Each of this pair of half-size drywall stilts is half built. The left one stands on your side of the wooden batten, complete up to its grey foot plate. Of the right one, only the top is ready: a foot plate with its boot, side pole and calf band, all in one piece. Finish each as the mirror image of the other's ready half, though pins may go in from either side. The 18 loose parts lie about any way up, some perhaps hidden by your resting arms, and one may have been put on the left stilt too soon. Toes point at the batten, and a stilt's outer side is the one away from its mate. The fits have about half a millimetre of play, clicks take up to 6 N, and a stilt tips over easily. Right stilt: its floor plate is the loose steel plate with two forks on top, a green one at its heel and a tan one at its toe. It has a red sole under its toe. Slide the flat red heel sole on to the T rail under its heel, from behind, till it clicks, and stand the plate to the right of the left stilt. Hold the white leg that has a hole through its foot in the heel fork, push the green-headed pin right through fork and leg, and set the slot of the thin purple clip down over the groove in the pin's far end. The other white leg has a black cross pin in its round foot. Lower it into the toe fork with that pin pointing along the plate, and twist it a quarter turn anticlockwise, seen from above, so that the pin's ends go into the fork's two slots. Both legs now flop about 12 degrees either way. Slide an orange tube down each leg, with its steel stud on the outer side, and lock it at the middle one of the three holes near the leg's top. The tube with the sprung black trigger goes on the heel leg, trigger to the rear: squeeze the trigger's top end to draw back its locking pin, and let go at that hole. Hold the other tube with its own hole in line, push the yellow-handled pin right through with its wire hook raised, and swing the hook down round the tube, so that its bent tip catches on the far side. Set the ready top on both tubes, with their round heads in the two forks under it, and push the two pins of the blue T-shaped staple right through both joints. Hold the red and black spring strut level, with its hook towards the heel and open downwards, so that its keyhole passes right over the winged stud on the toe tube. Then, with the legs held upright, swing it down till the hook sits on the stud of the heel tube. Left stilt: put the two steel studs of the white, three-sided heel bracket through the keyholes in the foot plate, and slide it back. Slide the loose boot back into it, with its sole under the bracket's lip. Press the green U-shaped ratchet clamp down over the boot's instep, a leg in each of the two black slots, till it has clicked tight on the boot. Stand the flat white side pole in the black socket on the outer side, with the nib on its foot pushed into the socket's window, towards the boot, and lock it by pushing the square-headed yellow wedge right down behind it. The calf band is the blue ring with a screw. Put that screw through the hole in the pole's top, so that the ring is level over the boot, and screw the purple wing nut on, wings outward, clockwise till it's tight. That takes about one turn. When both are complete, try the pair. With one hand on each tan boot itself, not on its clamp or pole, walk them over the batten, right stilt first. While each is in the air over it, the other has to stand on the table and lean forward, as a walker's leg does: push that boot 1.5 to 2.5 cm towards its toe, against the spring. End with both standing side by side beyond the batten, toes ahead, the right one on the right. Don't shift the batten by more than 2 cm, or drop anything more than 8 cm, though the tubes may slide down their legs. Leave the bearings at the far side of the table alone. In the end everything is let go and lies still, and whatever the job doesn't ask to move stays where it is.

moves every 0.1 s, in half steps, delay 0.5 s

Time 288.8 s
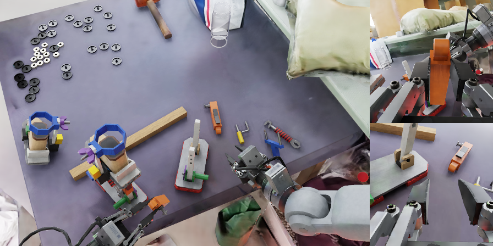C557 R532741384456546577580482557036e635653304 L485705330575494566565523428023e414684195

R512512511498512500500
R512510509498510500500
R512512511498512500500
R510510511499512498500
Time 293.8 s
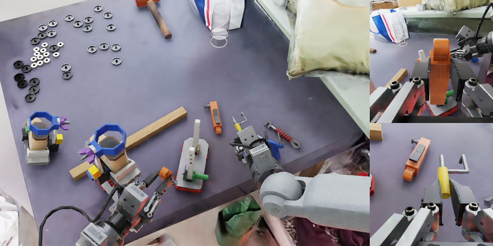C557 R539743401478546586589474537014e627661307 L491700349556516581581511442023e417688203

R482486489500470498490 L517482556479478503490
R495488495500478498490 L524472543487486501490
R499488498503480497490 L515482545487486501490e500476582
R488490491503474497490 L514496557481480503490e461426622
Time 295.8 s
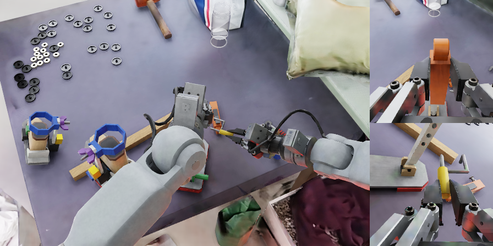C557 R528733392425546548535465587014e637645306 L509698397517554582598499481023e437671270

R494492500502490499490 L499506506
R489488495502480499490 L504504501e495470513
R490486498502478499490 Le492462516
R497492503502486499490 L495498503
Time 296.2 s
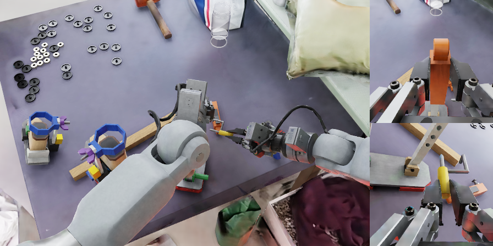C557 R528733392423546544529465589014e637646306 L509701402515555582598499482023e438665274

R499494506 L493502502
R499496504
R498496501
R498496501
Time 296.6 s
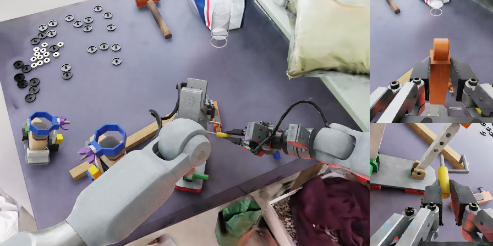C557 R526732390419547535520464591014e636646307 L510702403515555582598499482023e437661277

R500496502
R500496502
R500496502
R500496502
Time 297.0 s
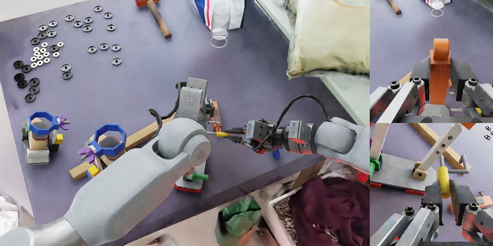C557 R526732390418547533516464592014e635646308 L509702403515555582598500483023e436658277

R500496502
R500496502
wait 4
L500502498
L502506499500502502490
L502504499e495486505
L500502498e495486505
hold
hold
hold
L500504498
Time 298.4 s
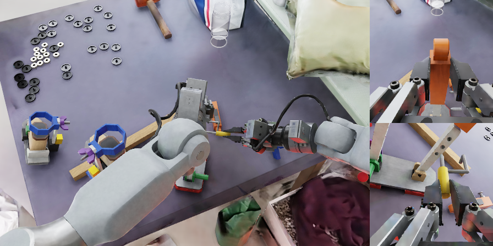C557 R526732390418547533516464592014e635646308 L509703403515555582598500482023e436658278

L500508498
L501512496
L501514496
L501514496e495488503
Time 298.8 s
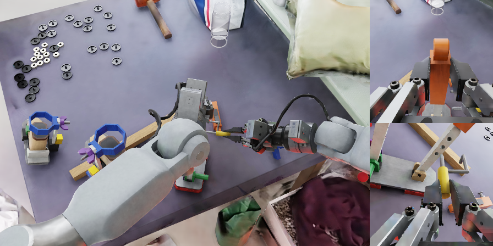C557 R526731390418547533516464592014e635646308 L509703403515555582598500482023e435657278

L499514498e495486503
L496506499
hold
hold
hold
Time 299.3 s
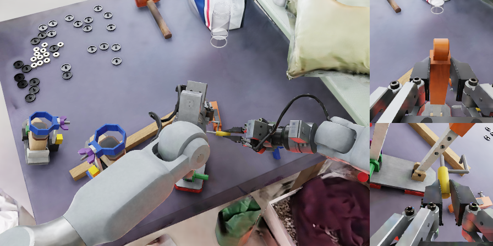C557 R526731390418547533516464592014e635646308 L509705402515555582598500482023e435657278

L500512498
L499524496
L500534494
L498534493
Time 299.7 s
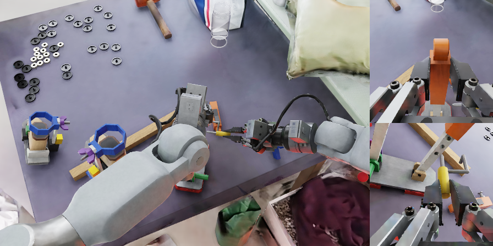C557 R526731390418547533516464592014e635646308 L509706402515555582598500482023e435656278

L498532493
L498532493
L498530493
L497526495
L497522495
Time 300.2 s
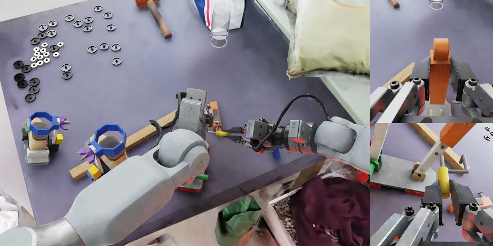C557 R526731390418547533516464592014e635646308 L509710401515555582598500482023e435657277

L497514497
L499512498
L499516498
L499520496
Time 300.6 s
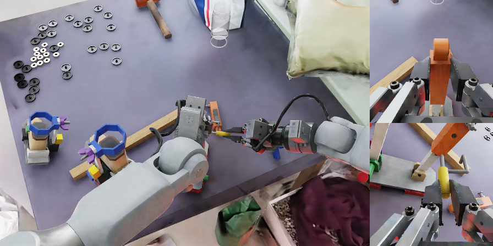C557 R526731390418547533516464592014e635646308 L509715400515555582598500482023e435659276

L499518496
L499512498
L498506500e501512494
L498504500e501510494
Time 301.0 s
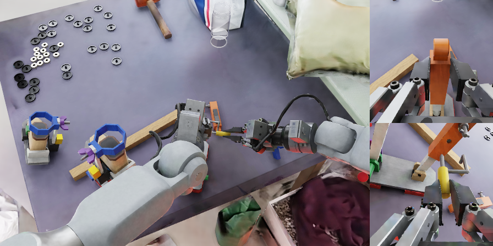C557 R526731390418547533516464592014e635646308 L509718399515555582598500482023e435660276

hold
hold
hold
R493500502
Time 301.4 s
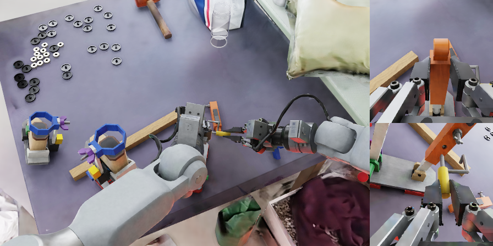C557 R526731390418547533516464592014e635646308 L509720399515555582598501482023e436662275

R488500505501498502490 L500504500
R483500504
R487502503
R493500502
hold
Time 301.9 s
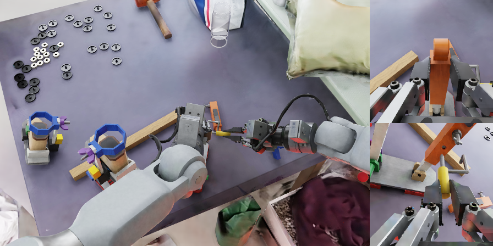C557 R526731391418547533516464592014e635646308 L509720399515555582598500482023e436663275

hold
hold
hold
R493500502
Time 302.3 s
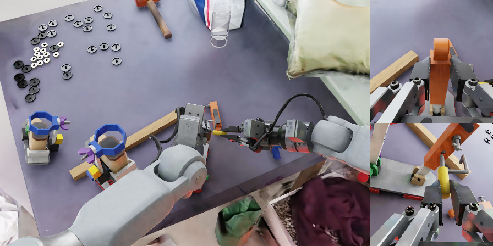C557 R523731391417546532515463592014e634647309 L509721399515555582598500482023e436663275

R487500503498498500490
R487500503
R488500505
R487500503
R487500501
R485500500
R484500500
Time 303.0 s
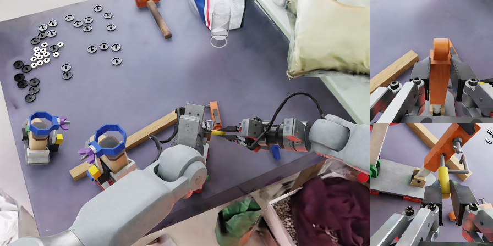C557 R522731391417546531514464592014e633648309 L509721399515555582598500482023e436663275

R485498500
R487498501
R485500502
R485500502
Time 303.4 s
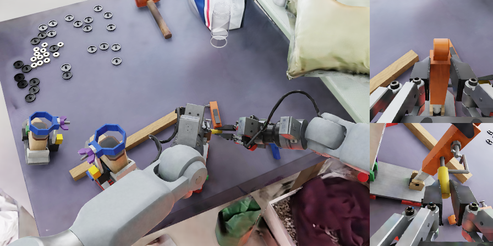C557 R520732392417546531514464592014e632649310 L509721399515555582598500482023e436663275

R485498500
R485498500
R485498500
R490498499
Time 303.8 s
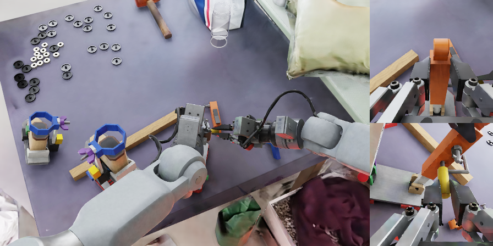C557 R517732393417546531514464592014e631650311 L509721399515555582598500482023e436663275

R494498500
hold
R496498499
R496498499
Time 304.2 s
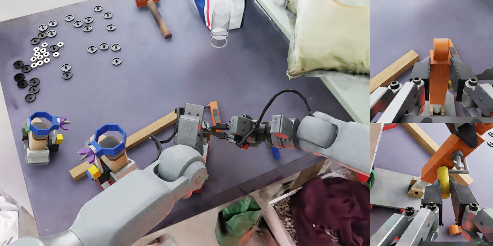C557 R515732393417546531514464592014e629650312 L508721399515555582598501482023e436663275

R496498499
R496498499
hold
R498500500485500502490
R500500500470500505490
R502500500467500506490
R502500500467500506490
R500500500467498506490
R500500502468498504490
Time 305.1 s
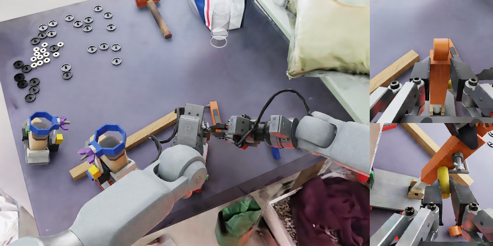C557 R515732393417547530515466593014e629651312 L508721399514555582598501482023e436663275

R500500502468500504490
R500500502467500506490
R500500502466500506490
R500500502466500506490
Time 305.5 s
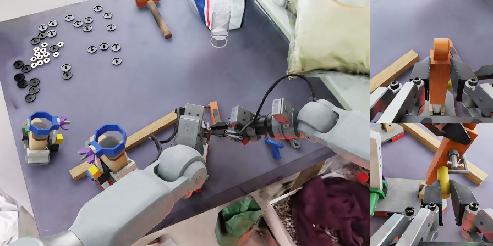C557 R515732393415549519516490598014e625652315 L508721399515555582598501482023e436663275

R500500502481500503514 L500500498
R500502502495500503512 L500502498
R513494499500500500510
R527490499
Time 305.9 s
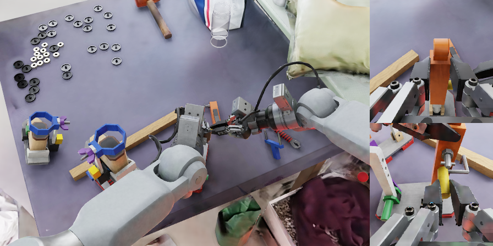C557 R515731393413549507515514598014e620654318 L508721399515555582598501482023e436663275

R531490500
R517494498e510504492
R513496499e508504492
R515496498
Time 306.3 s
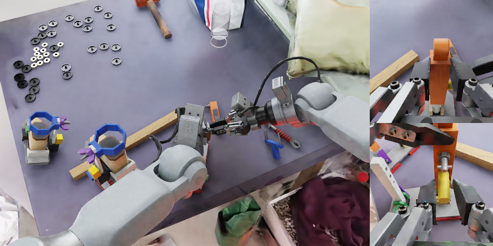C557 R514731393412547501514525596023e616656320 L509721399515555582598501482023e436663275

R519496497
R521496497
R519496497
R515498498
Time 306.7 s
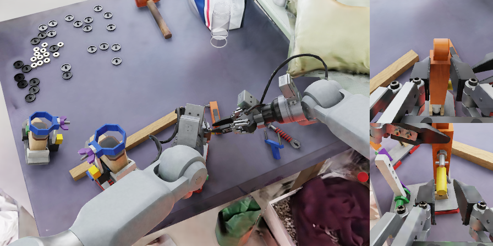C557 R518729393412547501514525596024e618655319 L509721399515555582598501482023e436663275

R511500499
R507502498
R505502497
R505502497
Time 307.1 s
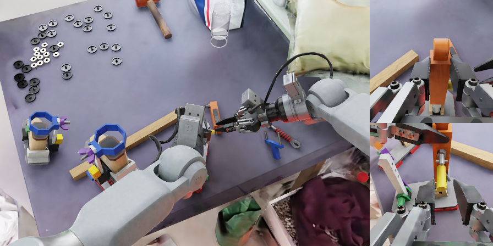C557 R520727393412547501514525596024e620654318 L509721399515555582598501482023e436663275

R505504497
R506504500
R506504500
R506504500
R506504500
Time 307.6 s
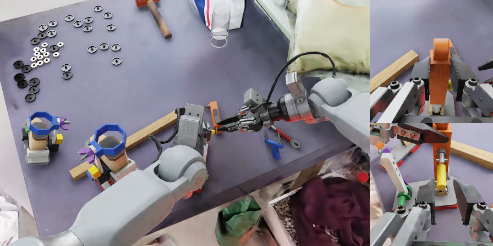C557 R521727393412547501514525596024e620654318 L509721399515555582598501482023e436663275

R505504497
R505502497
R505504497
R506504500
R506504500
R506504500
R506504500
R504504499
R504504499
R504504499
R504504499
R505502497
R505502497
R504504499
R504504499
R504504499
R504502499
R504502499
R515516475504514499519 L500500500500500500514
R527528451509528498519 L500500500500500500512
R521526441505518497514 L500500502500500500509
R507520446504516499500 L495490488
R512522462511528499500 L492480473
R517538465507534496500 L492474465
R504534476505532497500 L496470466
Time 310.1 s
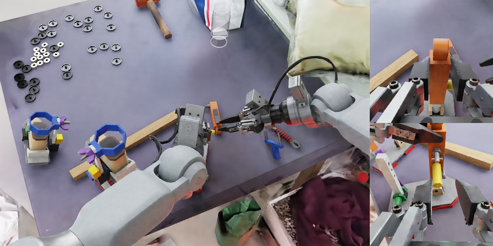C557 R524728393413547510523522595034e625652315 L509721398515555582598501482028e436663275

R500532494505532495500 L499480481
R503534505505534495500 L499488496
R498534508505534495500 L497494503
R497536505503534495500 L495496503
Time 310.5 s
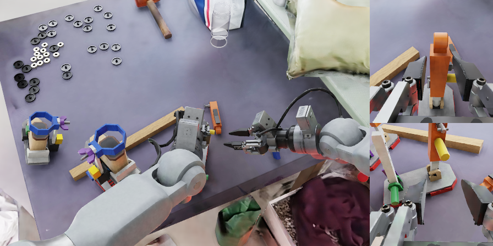C557 R528734387418548531542515590043e637648305 L508720395515556582598500482033e433663273

R496534517503534495500e477552492 L493496502
R493534529503534495500e468562496 L495496503
R490528549501532496500 L495496505
R490524557501528496500 L495496505
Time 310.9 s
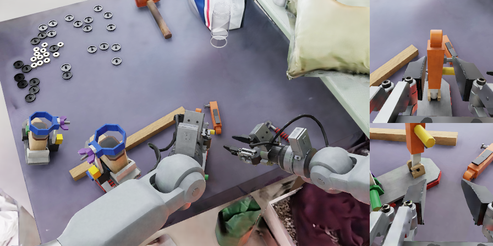C557 R529739389430548553564508576043e638650302 L508717391515555582598500481033e430663271

R494516554501524496500 L495496505
R495514544501518496500 L495496505
R496512538501514496500 L495496505
R498510532501512496500 L495498503
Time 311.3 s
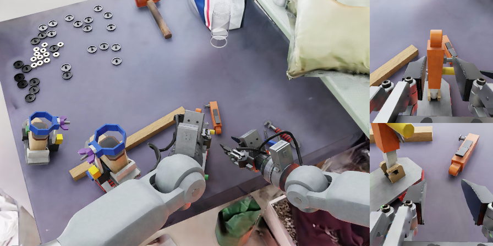C557 R528746394448549570582504558043e633660302 L508717391515555582598500481033e430663271

R499506527500510498500
R501506521500508498500
R502506517500506498500
R500506515500506498500
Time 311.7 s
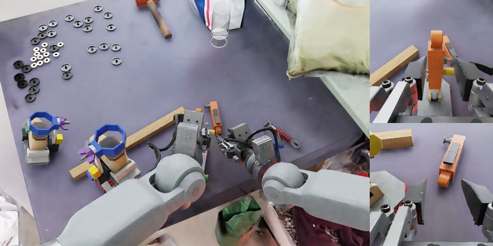C557 R526750404461549578590501544043e624668304 L508717391515555582598500482033e430663271

R502504517500506498500
R500504516500506498500
R503504513e486514497
R500502506
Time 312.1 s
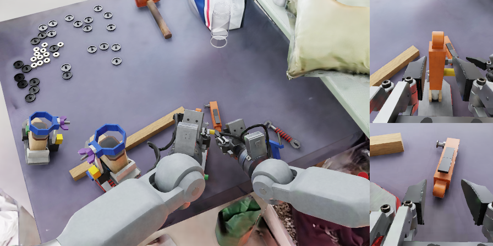C557 R525751409467549580592500538043e619672306 L508717391515555582598500482033e430663271

R504504501
R502504499
R503504497
R503504497
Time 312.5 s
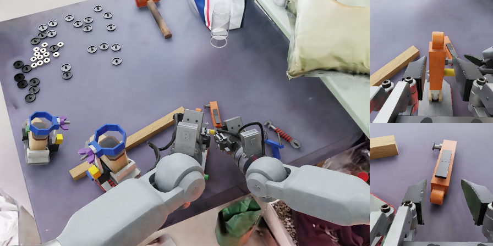C557 R525752412470549582594499535043e616673306 L508716391515555582598500482033e430662271

R502504499
hold
hold
hold
hold
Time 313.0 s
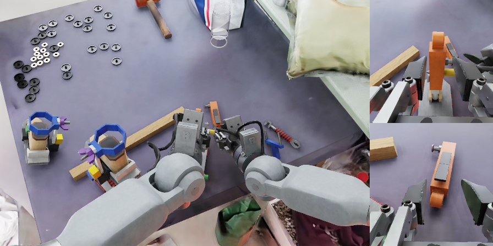C557 R525752413471549582594499534043e615675306 L508717391515555582598500482033e430662271

R497510512
R493518521
R491516527
R495512521
R496508517
R497508514
R495506513
R497506514
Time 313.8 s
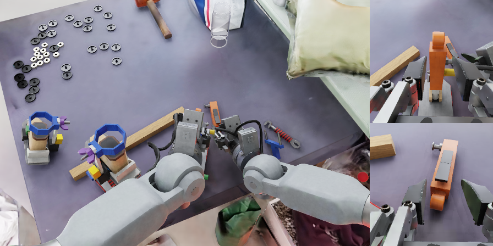C557 R524754415470550582594499535043e613676307 L508717391515555582598500482033e430662271

R495506513
R497506512
R496502507500500502467
R499500504500500502467
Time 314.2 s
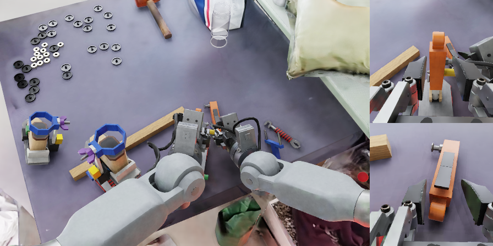C557 R523756418471550582594499534043e610677308 L508717391515555582598500482033e430662271

R500498502500500500476
R500498502500500500488
R500498502500500500488
R500498502500502500488
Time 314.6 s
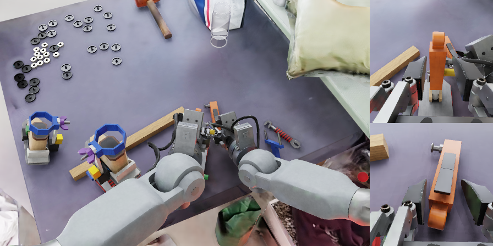C557 R522758420471550582594499534039e608678308 L508717391515555582598500482033e430662271

hold
hold
hold
hold
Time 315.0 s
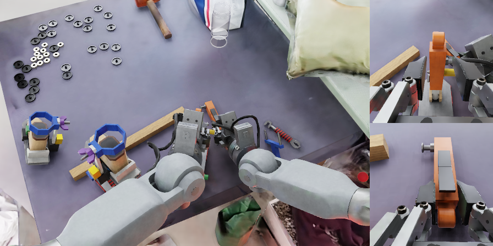C557 R522758420470550581594499535023e607678309 L508717391515555582598500482033e430662271

R500468500
R500438500
R497446505
R493476504
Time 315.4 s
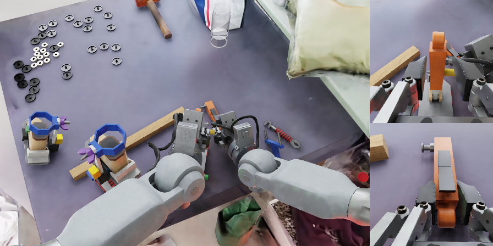C557 R522758420471550582594499534023e608678309 L508717391515555582598500482033e430662271

R499498498
hold
hold
hold
hold
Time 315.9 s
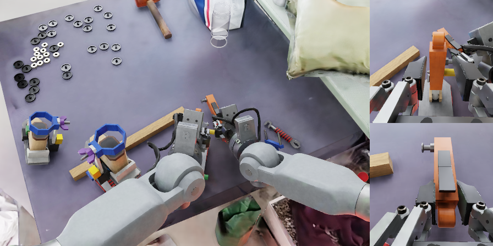C557 R522750421471550582594499534023e610675309 L508717391515555582598500482033e430662271

R519496523 L495490472
R536488546 L487480445
R549480566 L493474428502500499500
R535482548 L509482449
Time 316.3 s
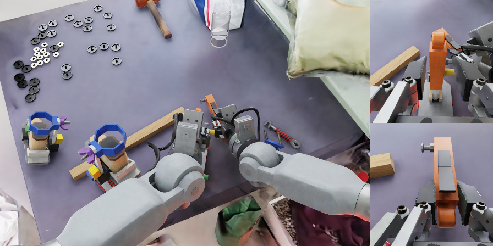C557 R522750421471550582594500534023e611675309 L508717391515555582598500482033e429662271

R520474526502492492490 L507488448503500497500
R511462515501484488490 L489488439504496499500
R512446519503482486490 L482492425504494499500e470528447
R505462512502488490490 L499494448e485524463
R495468495502488490490 L493508455505496497500
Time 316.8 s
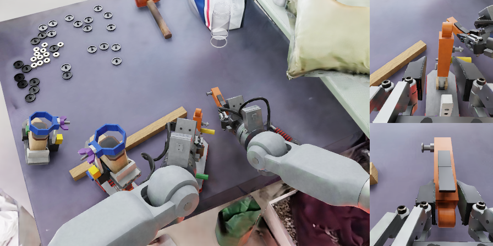C557 R528748428471550581594499534023e612672311 L503713382513555583599501484033e424663266

R486466482502482486490 L471514453513490499500
R484454482502478484490 L464530439513486497500
R488466491502486492490 L486522457507492498500
R482460481503482488490e517482498 L497508464516504496500
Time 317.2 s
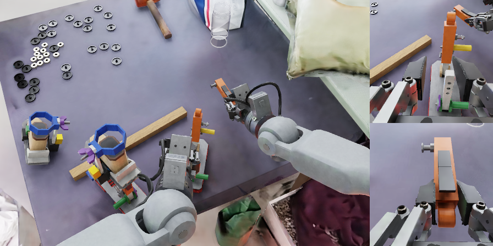C557 R532741432468552579590492542023e615667313 L500711371510552585599502488033e419666258

R478452465502474478490e523470500 L493496463531508493500
R483454479501484488490 L493516463516506494500e483518444
R478450480503482488490 L511510472516512494500e489516454
R477450467503474480490 L513488481529516493500
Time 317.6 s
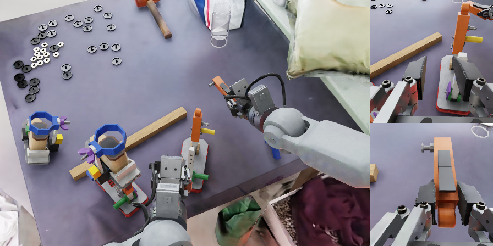C557 R530734429464555576584483552023e619661314 L493714363503546589600502496033e415670249

R482454481503480486490 L503508480516510496500
R481454479502480486490 L502518482517512496500
R482452466502474478490 L509510482529518493500
R482454481503482486490 L497532481515510498500
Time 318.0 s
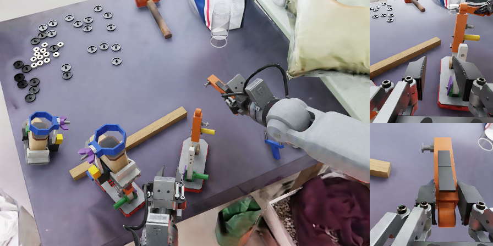C557 R527727424460558571574474563023e623656314 L492714357508531595600499491033e411673240

R481454479503482486490 L498534483517510498500
R482454465502474478490e507450514 L509526482528516495500
R483454479503482488490e505454514 L502542484515510498500
R485454480503482486490 L500542485515510498500e525538475
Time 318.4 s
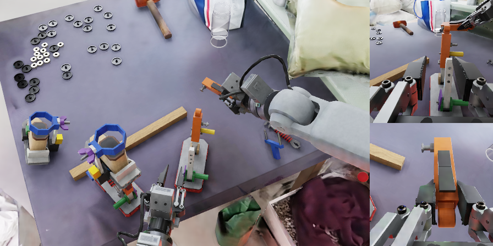C557 R524719419458564565559465573023e626650316 L494712354520512597598498480033e410674234

R484456465502474478490 L511532482529518493500e539552475
R481456479503482486490 L498544485515510498500
R482456481502482486490 L490528498
R484456467500474477490 Le511516482
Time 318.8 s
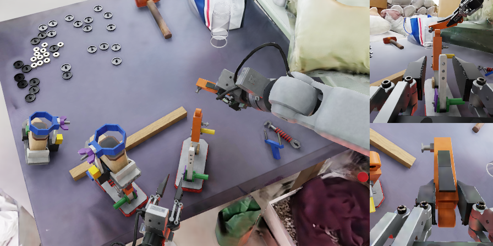C557 R521709414456567559543458580023e627642318 L494718350528496596596499472033e411678230

R475442469504468476490 L504498499e515520475
R477454467504468476490
R481474468502470476490
R482478473504470476490
